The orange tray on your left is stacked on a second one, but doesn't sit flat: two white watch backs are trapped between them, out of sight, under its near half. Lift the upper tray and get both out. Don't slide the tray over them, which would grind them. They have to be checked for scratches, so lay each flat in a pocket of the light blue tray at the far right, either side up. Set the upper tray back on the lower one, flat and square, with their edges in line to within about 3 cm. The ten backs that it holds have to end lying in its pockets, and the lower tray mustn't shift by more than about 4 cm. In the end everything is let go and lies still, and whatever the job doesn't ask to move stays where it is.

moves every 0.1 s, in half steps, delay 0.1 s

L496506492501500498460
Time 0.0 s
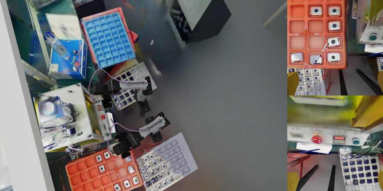C576 R428829325457588482462500592095 L460828245456588482464501593094

L494514487501500496460
L483534467505500491468
L476552450506500487490
L464574428508502482495
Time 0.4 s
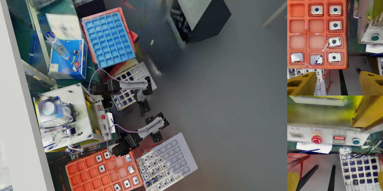C576 R428829325457588482462500592095 L459830243458589483463501593049

L455586416509504480500
L450592408509506478500
L448592406509506478500
L449586404509506480500
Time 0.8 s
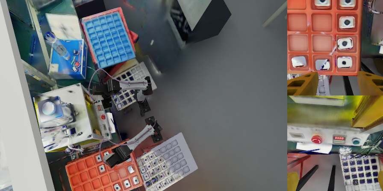C576 R428829325457588482462500592095 L453847230472595489462499592047

L448578399506506481500
L454578401504506482500
L459584405504506480500
L471582421504504482500
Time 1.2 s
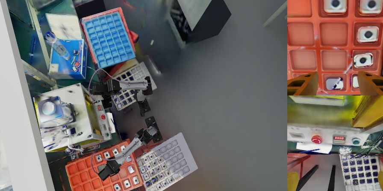C576 R428829325457588482462500592095 L444862214483598495463498593047

L477578434502504486500
L488564452503504490500
L489554461
L493536470
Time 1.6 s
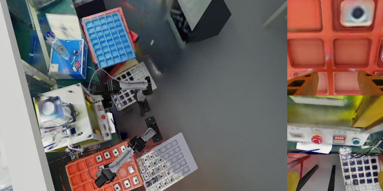C576 R428829325457588482462500592095 L439876204489599498464498593047

L495524477
L498512487
L501506492
L504504493
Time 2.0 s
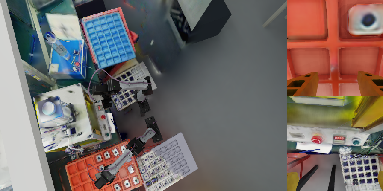C576 R428829325457588482462500592095 L438879202489599497465499594047

L506504496
L506504496
L506504496
L505504497
L504504499
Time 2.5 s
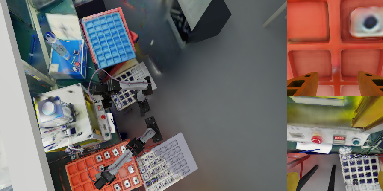C576 R428829325457588482462500592095 L438880201488599497465499594047

L504502501
L503500503
L503500503
hold
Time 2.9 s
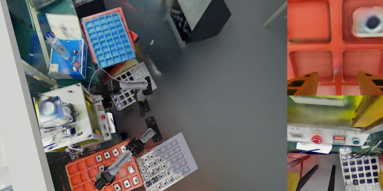C576 R428829325457588482462500592095 L438880200489599497465499594047

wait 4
L500508500
L500514500
L502530501
L504546501
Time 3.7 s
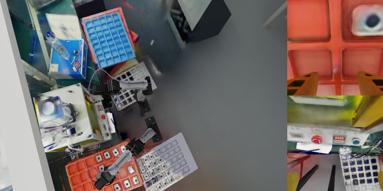C576 R428829325457588482462500592095 L438881201490599498465499594047

L504550501
L499540497
L494530492
L492528493495500503500
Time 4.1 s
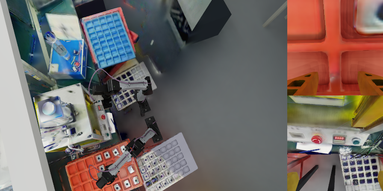C576 R428829325457588482462500592095 L440888202492600500465497594047

L494522494
L497520497
L498518499
L499516502
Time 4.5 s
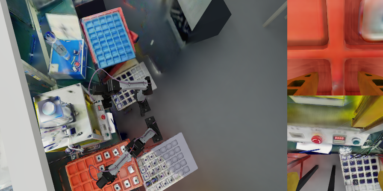C576 R428829325457588482462500592095 L439890201491600498465499594047

L499514502
L499514502
L501514504
L501512504
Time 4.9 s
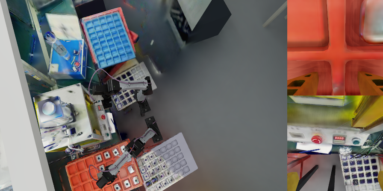C576 R428829325457588482462500592095 L439890201490600497465499594047

L499508502
L499506502
L499506502
L499506502
L501506503
L501506503
L499506502
L501506503
L501506503
L501506503
L501506503500500500460
L501506503500500500460
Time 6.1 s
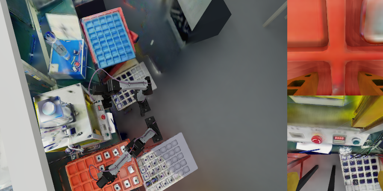C576 R428829325457589482462500592095 L439891201490599497465499594037

L501506503503500499474
L503500503503500499488
L503500503503500499488
L503500503503500499488
L503500503
L503500503
L503494503
L501488503500500500490
L498474499497500503490
L498460499494500504490
L500438500497500503490
L503414499497500501490
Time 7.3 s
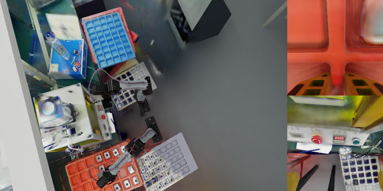C576 R428829325457589482462500592095 L439891201490599497465499594013

L521396488500504500490
L537390476499508502490
L574414459499514504490
L606440450499520504490
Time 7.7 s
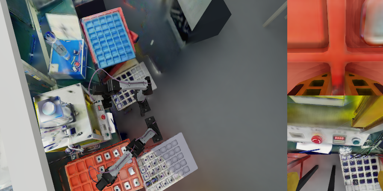C576 R428829325457589482462500592095 L442882199491600498466499594013

L633454452499526504490
L641448459496530507490
L639430473492532512490
L640422482488532513490
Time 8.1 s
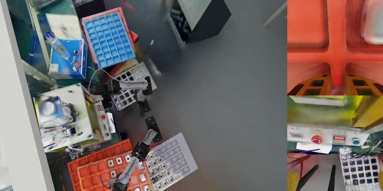C576 R428829325457589482462500592095 L464885190495600504472494596013

L639424492487530515490
L637428498485528514490
R508504494499498502500 L633434503485526514490
R517508487499496504500 L632436508483522513490
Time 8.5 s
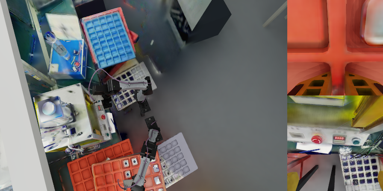C576 R428829325457589482462500592095 L491883189494600507480492598013

R542516467496488511500 L630440514483518513490
R562512451491482520500 L632442519484514512490
R576514426487478527500 L631442523484510512490
R573514410484476531500 L633444526482508509490
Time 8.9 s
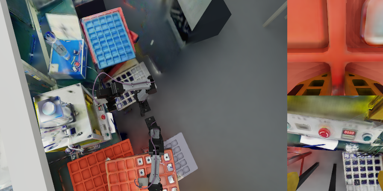C576 R436835320458588478454501589095 L516882192492599507482492598013

R556520390485474527500 L631446529483502507490
R540524382484476524500 L631446529483500507490
R517522375485480520500 L631448529484494505490
R507520372483484520500 L631448529486490504490
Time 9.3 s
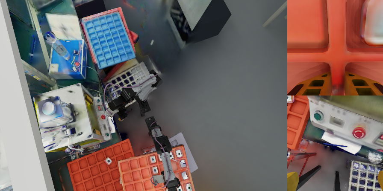C576 R450842302458583464434500575095 L541881197490599505477493597013

R500514368481484519500 L633448526486484504490
R498516361480482517500 L635448518487478502490
R499516357480480517500 L635458512489470503490
R503514354478476516500 L634466509492464504490
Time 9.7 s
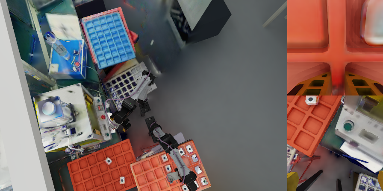C576 R455849282461580455423499564095 L566879202490600500463497593013

R508512351476474515500 L621466503494462504490
R508510349477472514500 L612462498492458504490
R510508356477472514500 L588458494492460504490
R513506361477472512500 L567456494494460504490
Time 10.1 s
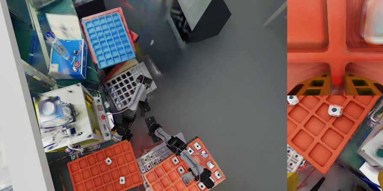C576 R457856261466577446415499552095 L590881202492600497445498583013

R511492380475474511500 L544456493496466507490
R511482392476476509500 L529458495496470507490
R506468416476482509500 L511458497496478507490
R504462430479486508500 L502458501494482506490
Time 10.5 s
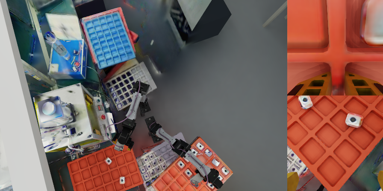C576 R460863246471575440409499542095 L601881200493600495432498573013

R503462453481490507500 L493456502494488504490
R501464465486492506500 L489456501492492504490
R502468473488494505500 L488456498492494504490
R501470477490494505500 L490458497491496503490
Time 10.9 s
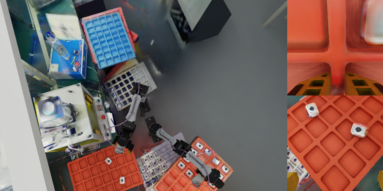C576 R460862242472572436408499539095 L602880201492600497429496570013

R501472477490496505500 L490458497491496501490
R501472477491496503500 L490458497491496501490
R502474480491496503500 L492462498491496501490
R500484487493498502500 L494466498492498499490
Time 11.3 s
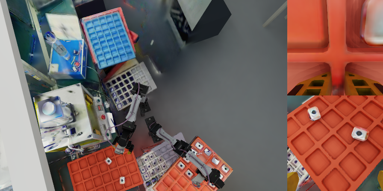C576 R460860240472570434408499538095 L601879201490599495428496569013

R501496496 L496476499
L497480501
L500480500
R501504503 L500482500
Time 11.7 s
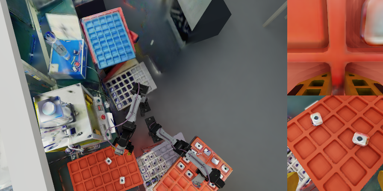C576 R460858238472568432407499537095 L601878200489599494428496569013

R501504503 L500486500
R501504503 L502492501
R501504504
R499504504 L500508500
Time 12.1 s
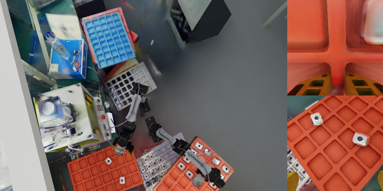C576 R460858238472568432407499537095 L601874200491599492428499569013

R499504504 L500508500
R499504504 L500508500
R499504502 L500508500
R499504502 L500508500
R499504504 L500508500
R499504502 L503506499
L503504499
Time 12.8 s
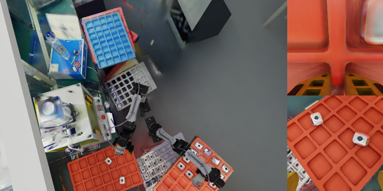C576 R460858238472568432407499537095 L601875201490599492428498569013

L503504497
L503504497
R501502492500498500468 L503504499
R499506483500496500468 L503504499
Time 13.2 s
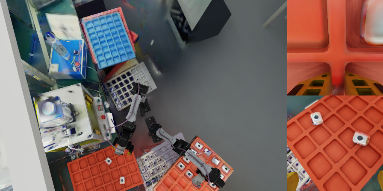C576 R460858238472568432407499537087 L601875201491599492428499569013

R499516458500490500483
R497522432499486502500
R496524396498478506500
R497518373494474506500
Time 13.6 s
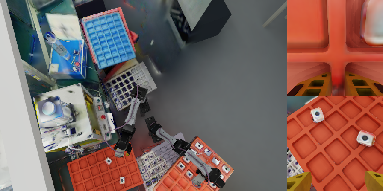C576 R460864234476571434406499534063 L601875200491599492428499569013

R499516359491470508500
R502518356489468507500
R505522361491466508500
R506524363491466508500
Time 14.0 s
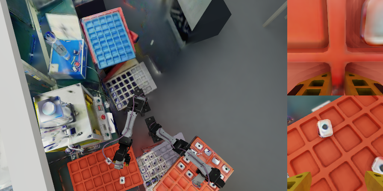C576 R458871213483570431402498522063 L601875200491599492428499569013

R507528378494470506500
R509532394494474504500
R509532419497480503500
R511534439499484502500
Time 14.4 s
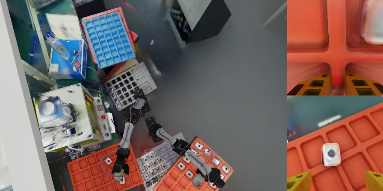C576 R457877194490567427401496509063 L601875200491599492428499569013

R511526457500488500500
R512520470500490500500
R512512483502492501500
R510506488502494501500
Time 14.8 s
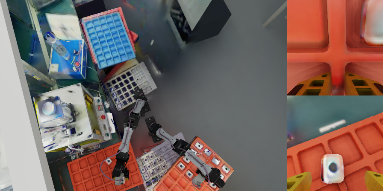C576 R457881188493567426400496505063 L601875200491599492428499569013

R509504490
R509506492
R510508495
R510508495
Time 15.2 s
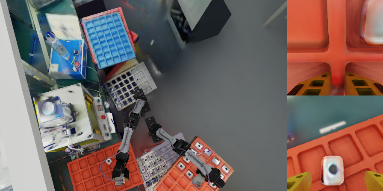C576 R457881188494566425400495504063 L601875200491599492428499569013

R509508497
R505506497
R503504499
hold
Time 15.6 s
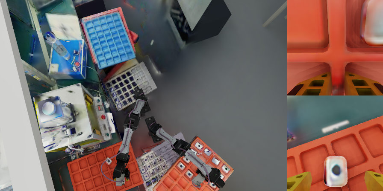C576 R459882187495567426400495502063 L601875200491599492428499569013

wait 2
R499506496
R499516491
R499530485498502499500
R500542479
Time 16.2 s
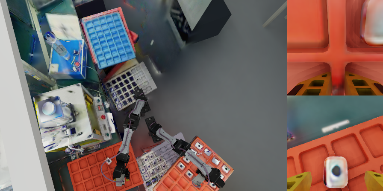C576 R459883187495568427400496502063 L601875200491599492428499569013

R500540479
R500532479494502500500
R498518480491504501500
R495512482489504501500
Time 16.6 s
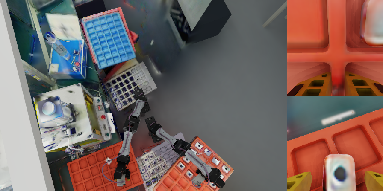C576 R459892185496570428400496501063 L601875200491599492428499569013

R494508486492504499500
R495512490494504500500
R496510494
R497504495
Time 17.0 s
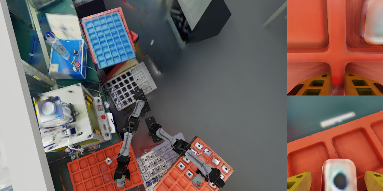C576 R459893184496568427400496501063 L601875200491599492428499569013

R497502497
R497502497
R496504499
R498504499
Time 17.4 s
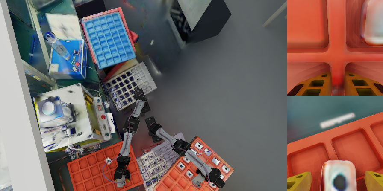C576 R459893183496567426400495502063 L601875200491599492428499569013

R498506499
R497508501
R499506502
R499506502
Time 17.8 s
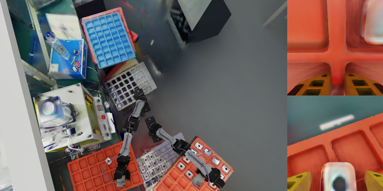C576 R459893183496566425400496503063 L601875200491599492428499569013

R499506504
R499504502
hold
hold
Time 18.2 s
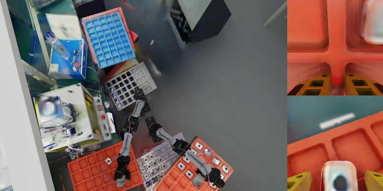C576 R459894183495566425400496503063 L601875200491599492428499569013

hold
R500500500500500500495
R500500500500500500495
R500500500500500500490
R500500500500500500490
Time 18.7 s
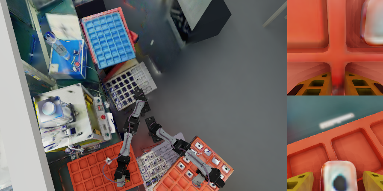C576 R459894183495566425400496503057 L601875200491599492428499569013

R500500500500500500490
R500500500500500500490
R500500500500500500490
R500500500500500500490
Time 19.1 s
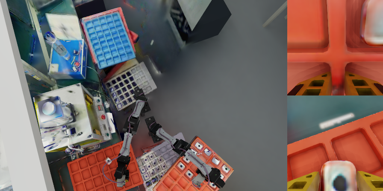C576 R459894183495566425400496503042 L601875200491599492428499569013

R500500500500500500490
R500498500500500500495
R500500500500500500495
R500498500500500500495
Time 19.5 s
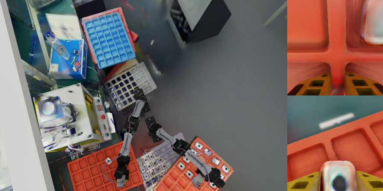C576 R459894183495566425400496503040 L601875200491599492428499569013

R500498500500500500505
R500488500
R499476497497500501500
R499450497491500501500
R497422495486500504500
R498398514484504505500
R497372535479506506500
R497372583482516505500
R491376613480522504500
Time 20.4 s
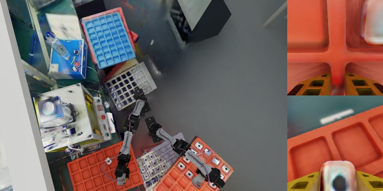C576 R460891188494567426400496505040 L601875200491599492428499569013

R485396638482528503500
R482412643482532503500
R477424646484534503500
R473430649484536503500
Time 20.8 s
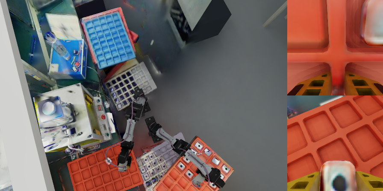C576 R462884212486567427401497516040 L601875200491599492428499569013

R475432650484536503500
R477436650485536501500
R479442653487536502500
R478450655489536501500
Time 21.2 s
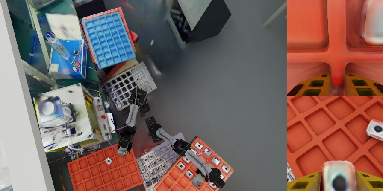C576 R461879239475566430405497532040 L601875200491599492428499569013

R477460663494540500500
R476472669496544499500
R472484674499548497500
R469494677501552496500
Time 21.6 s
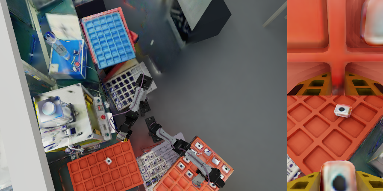C576 R458873263461563433413499549040 L601875200491599492428499569013

R464500678504558495500
R464506679506562496500
R460512678506566496500
R459516680506568496500
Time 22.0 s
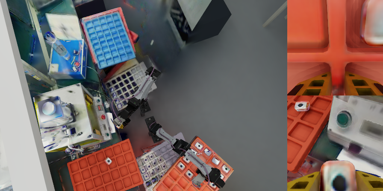C576 R451870290442561446432501573040 L601875200491599492428499569013

R460518678506568494500
R461516674506568496500
R467514664504562495500
R470516654504556495500
